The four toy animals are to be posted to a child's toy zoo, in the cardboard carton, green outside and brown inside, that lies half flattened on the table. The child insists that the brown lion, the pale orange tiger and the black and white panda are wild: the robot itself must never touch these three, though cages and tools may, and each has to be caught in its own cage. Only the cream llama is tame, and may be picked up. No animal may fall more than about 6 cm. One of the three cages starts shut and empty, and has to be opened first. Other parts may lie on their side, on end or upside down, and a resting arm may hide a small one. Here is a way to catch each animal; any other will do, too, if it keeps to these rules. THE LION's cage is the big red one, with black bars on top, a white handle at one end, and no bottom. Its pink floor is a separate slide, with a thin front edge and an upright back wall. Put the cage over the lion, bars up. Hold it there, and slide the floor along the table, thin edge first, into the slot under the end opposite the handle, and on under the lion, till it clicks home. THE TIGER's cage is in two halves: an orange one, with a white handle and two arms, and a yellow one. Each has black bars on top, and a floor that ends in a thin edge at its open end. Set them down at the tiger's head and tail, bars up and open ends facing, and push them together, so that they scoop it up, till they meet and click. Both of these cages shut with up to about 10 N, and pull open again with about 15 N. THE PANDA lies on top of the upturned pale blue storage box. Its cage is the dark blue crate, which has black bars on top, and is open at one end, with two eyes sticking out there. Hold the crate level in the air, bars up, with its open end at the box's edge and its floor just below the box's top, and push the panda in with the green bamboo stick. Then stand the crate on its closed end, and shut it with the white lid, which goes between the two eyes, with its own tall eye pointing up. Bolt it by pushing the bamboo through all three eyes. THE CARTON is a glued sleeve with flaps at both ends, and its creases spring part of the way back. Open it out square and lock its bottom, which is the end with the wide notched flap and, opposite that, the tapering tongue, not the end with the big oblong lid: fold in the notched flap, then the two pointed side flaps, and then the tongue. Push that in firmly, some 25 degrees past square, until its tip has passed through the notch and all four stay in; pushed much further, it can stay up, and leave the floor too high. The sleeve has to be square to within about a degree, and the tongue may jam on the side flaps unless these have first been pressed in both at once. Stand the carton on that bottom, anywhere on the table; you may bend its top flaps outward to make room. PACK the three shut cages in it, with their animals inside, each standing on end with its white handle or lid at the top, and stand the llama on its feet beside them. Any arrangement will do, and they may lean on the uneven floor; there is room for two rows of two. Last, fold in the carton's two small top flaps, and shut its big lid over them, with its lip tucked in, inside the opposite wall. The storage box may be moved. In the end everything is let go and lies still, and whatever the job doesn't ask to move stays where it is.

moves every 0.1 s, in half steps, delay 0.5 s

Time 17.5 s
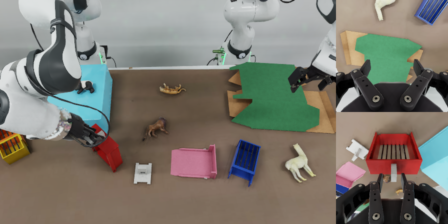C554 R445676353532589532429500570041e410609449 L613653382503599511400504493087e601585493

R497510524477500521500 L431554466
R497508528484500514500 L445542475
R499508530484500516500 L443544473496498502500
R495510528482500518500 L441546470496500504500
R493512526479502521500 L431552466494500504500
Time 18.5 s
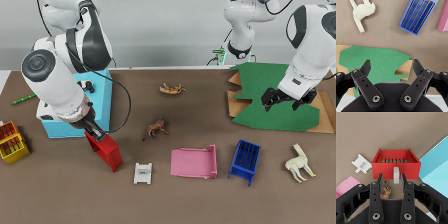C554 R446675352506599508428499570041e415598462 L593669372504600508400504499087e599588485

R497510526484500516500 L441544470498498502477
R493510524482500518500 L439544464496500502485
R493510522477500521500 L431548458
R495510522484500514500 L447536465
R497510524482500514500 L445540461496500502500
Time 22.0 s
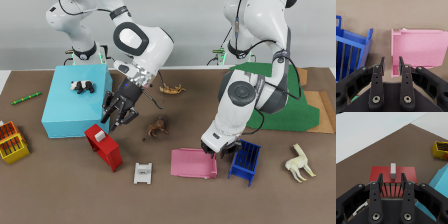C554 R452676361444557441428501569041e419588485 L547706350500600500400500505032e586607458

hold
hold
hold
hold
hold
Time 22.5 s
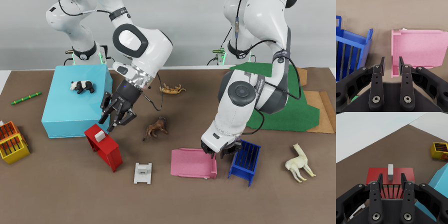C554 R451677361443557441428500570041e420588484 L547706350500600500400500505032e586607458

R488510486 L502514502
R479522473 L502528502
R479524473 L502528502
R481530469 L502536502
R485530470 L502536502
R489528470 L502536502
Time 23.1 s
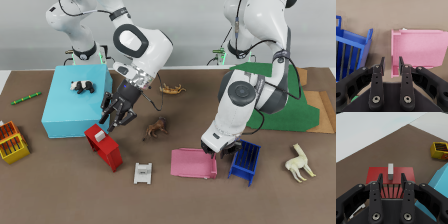C554 R450677361443557441428500570041e420589484 L547706350500600500400500505032e586607458

R491526472 L502532504500502500500
R495518478 L504524504
R500510482 L504522504
R504504486 L504522504
R506502488 L504524502
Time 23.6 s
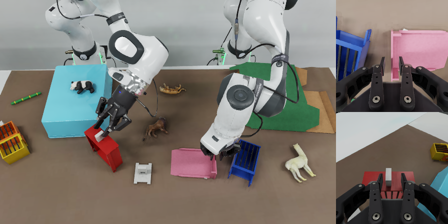C554 R446681358441556442429499570041e420589482 L546710350500600500400500505032e586608457

R506502488 L504528502
R506502488 L504530502
R506502488 L504524502
R504500492 L504518504
R504500494 L504512504
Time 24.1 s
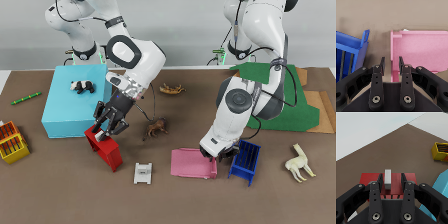C554 R444683356441556442429499570041e421590481 L546713350500600500400500505032e586609456

R504500498 L504508504
R504500500 L504506504
L504506504
L504506504
L504504502
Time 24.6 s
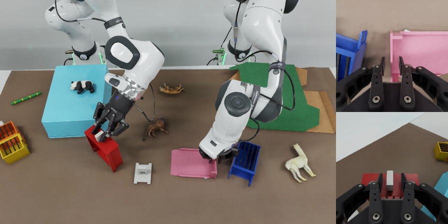C554 R444683355443557441428500570041e421590480 L546716350500600501400500505032e586610455

L504502502
hold
hold
hold
hold
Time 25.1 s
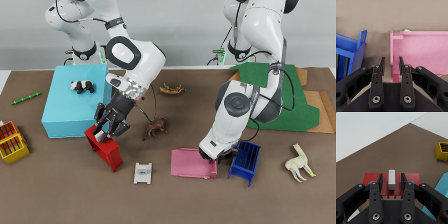C554 R445683355443557441428500569041e421590480 L547717350500600500400500505032e586610455

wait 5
R500498502500502500460 L500496502500500500468
R500498502500502500460 L500496502500500500468
R500498502500502500460 L500498502500500500468
R500500502502502500475 L500498502500500500485
R500500502502502500488 L500500502500500500495
R500500502502502500488 L500500502500500500495
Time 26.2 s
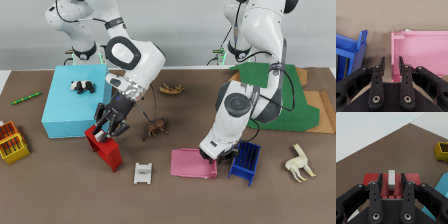C554 R445683355443557441428500569041e421590480 L547717350500600500400500506031e586610455

R502500502502502498488 L500500502500500500495
hold
hold
hold
hold
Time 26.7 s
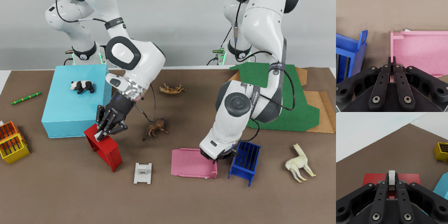C554 R445683355442557441428500570013e421590480 L547717350500600500400500506005e586610455

R500456500 L500458502
R500410498 L502416506
R508410504504500492490 L513410534500494500495
R518426514508502484490 L522420561502488500495
R519454523513502480490 L528446581502484500495
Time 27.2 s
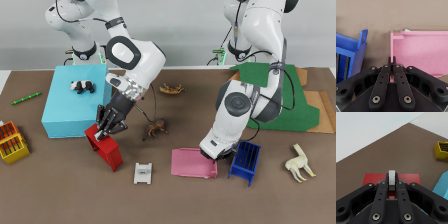C554 R445683355443557442429501570013e421590481 L547717350500600500400500506005e586609457

R521480527515504476490 L531470599504478502495
R525496527517504474490 L529480605504476504495
R525504525517506472490 L527484605502474504495
R525504523517506472490 L521488607500474506495
R523504523517504470490 L513492608500474506495
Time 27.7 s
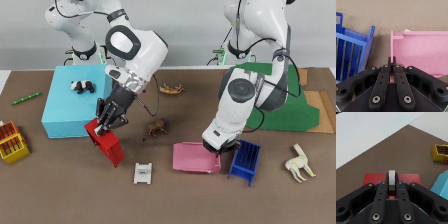C554 R449672355445564446431502572013e419589482 L550704356502600499400502504005e588602464

R523504523517504470490 L507494608500474506495
R521506525517504470490 L501502606500474506495
R519506525515504468490 L493506604500474506495
R517506524515504468490 L485510602498474506495
R513508526515504468490 L475516599498474504495
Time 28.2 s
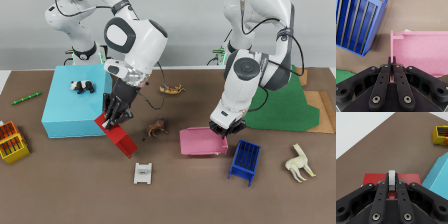C554 R454674360453577456435504576013e418588483 L556703372502600500400502494005e590593477

R511510528515506468490 L469520599498474504495
R509512530513506468490 L467524597500474504495
R507514532513506468490 L464526593500474506495
R505516534513506468490 L464528589498474506495
R503518538513506466490 L462528585498474506495
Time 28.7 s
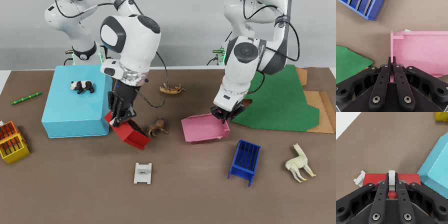C554 R460677366468590471440505580013e417588482 L557706392502600500402502481005e592586491

R503526544517506462490 L468516559498480504495
R503532546519508458490 L475500533498486504495
R503538546521510457490 L480488509498488504495
R501542542521512455490 L480484495498490506495
R501548538521512455490 L480484493498490506495
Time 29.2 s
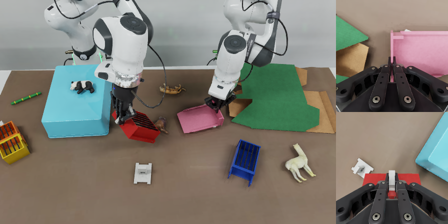C554 R463681370482597482445505583013e415588482 L554713408502600500404502471005e592584499

R499550534521514457490 L480486493500492506495
R499554526521514459490 L482488496500494504495
R500560518521514459490 L486490496
R500562510519514462490 L490494496
R498560504519512466490 L494496496
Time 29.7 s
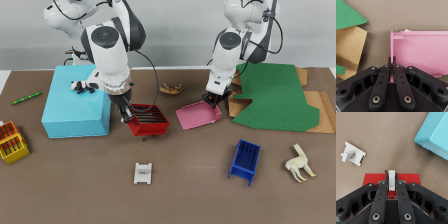C554 R467688377509600500452504587013e413588481 L553715413502600500406502467005e593583502

R496552504517512472490 L498500496
R494534504510508482490
R492524502508508486490
R494516502508506488490
R496514502508506486490
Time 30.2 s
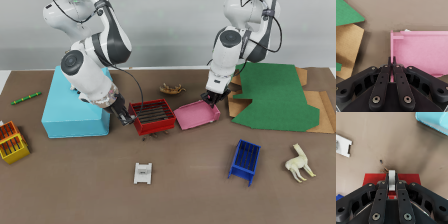C554 R469699381537592514460502591013e412589477 L551713412500600499406499465005e593583503

R494518498508506486490
R492522496508506486490
R492524494508506486490 L500504498
R492518492506506490490 L500504498
R490512492504504496490 L500504498
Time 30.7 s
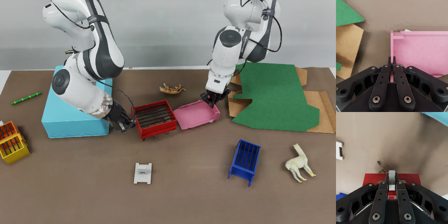C554 R470703381546587519462500593013e413592472 L551713412500600499406500465005e593583503

R490506492 L500504498
R492500494 L500504498
R492500494
R490502496
R490502496
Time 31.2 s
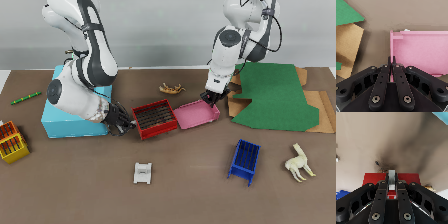C554 R470706382552582522464498593013e413593469 L551713412500600500407500465005e593583503

R492502498
R496502500
hold
hold
hold
